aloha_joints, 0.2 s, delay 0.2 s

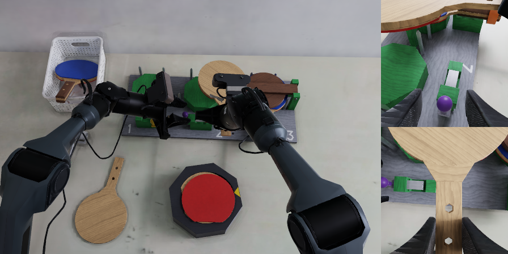R joints 24 114 -90 -3 50 24, 440 -117 140, 36 12 -92, 5 -99 -11, 24. L joints -17 139 -103 -69 51 103, 485 -8 91, 19 -80 -57, -98 -22 -2, 45. Camera -2 -50 946, 46 2 -89, 4 -100 0
[-0.288, 2.432, -1.792, -1.196, 0.882, 1.805, 0.45, 0.425, 1.992, -1.579, -0.045, 0.868, 0.415, 0.24]

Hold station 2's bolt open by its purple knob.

[-0.292, 2.446, -1.795, -1.197, 0.875, 1.796, 0.47, 0.425, 2.007, -1.572, -0.059, 0.854, 0.434, 0.00]
